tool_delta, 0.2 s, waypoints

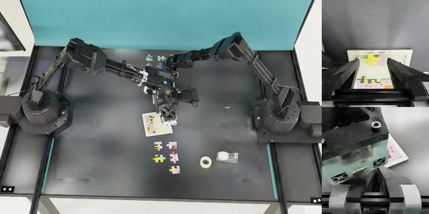R -6 1239 815, -24 41 -88, -97 -1 26, 0. L 27 1234 777, 0 100 0, 17 0 -98, 45. Camera 1254, 0 83 56, 100 0 0

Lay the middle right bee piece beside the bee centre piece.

R491497500500497502500 L499499507500499500501
